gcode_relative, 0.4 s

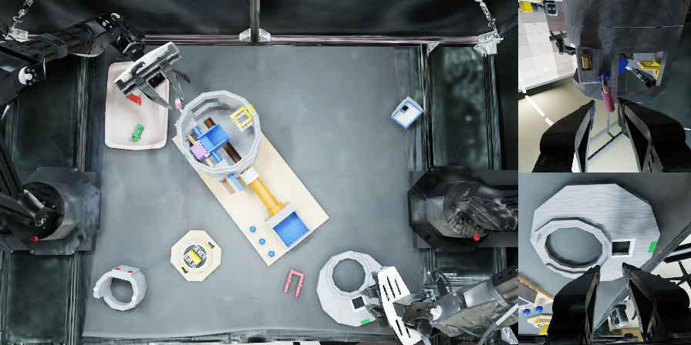R -201 -249 60, -9 25 -96, -95 -31 1, 24. L 231 172 139, -77 -63 1, 63 -77 -5, 24. Camera 7 6 846, 10 -2 -99, 0 -100 2

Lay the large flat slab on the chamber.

T1 G91 G1 X-1.0 Y-0.5 Z0.6 A-0.1 B0.1 C0.0 S25.2
T2 G91 G1 X0.0 Y0.0 Z0.0 A0.0 B0.0 C0.0 S24.9
